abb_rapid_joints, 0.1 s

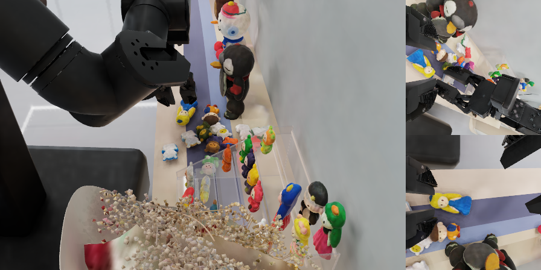R joints -47 -6 86 -101 -41 72 -6, 251 175 83, 11 41 -90, 99 -2 11, 25. L joints 8 100 -67 -115 40 -38 3, 223 274 186, 51 -65 -56, -79 -62 0, 48. Camera 336 -638 681, -2 75 -66, 100 3 0
T_ROB_R: MoveAbsJ [-47.2,-5.7,86.3,-101.3,-41.3,71.8,-6.2], vmax, fine, tool0;
T_ROB_R: g_MoveTo 24.7;
T_ROB_L: MoveAbsJ [7.7,99.8,-66.7,-114.7,40.4,-38.5,3.0], vmax, fine, tool0;
T_ROB_L: g_MoveTo 48.2;

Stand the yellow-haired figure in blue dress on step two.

T_ROB_R: MoveAbsJ [-44.5,-4.8,84.2,-98.5,-41.8,71.7,-8.0], vmax, fine, tool0;
T_ROB_R: g_MoveTo 49.3;
T_ROB_L: g_MoveTo 49.1;
